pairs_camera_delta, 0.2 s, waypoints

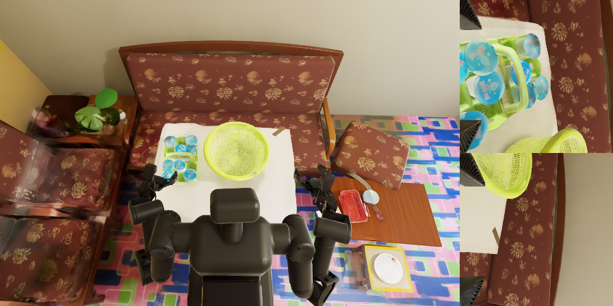R 363 54 1156, -19 -69 70, 98 -17 10, 108. L -325 80 1268, 22 -46 86, 96 25 -12, 108. Camera 1333, 0 -46 -89

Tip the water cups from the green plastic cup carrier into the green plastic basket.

L: position x=+1 y=-3 z=+0 rotation rx=-0.9 ry=-1.2 rz=+2.6 grip=-40
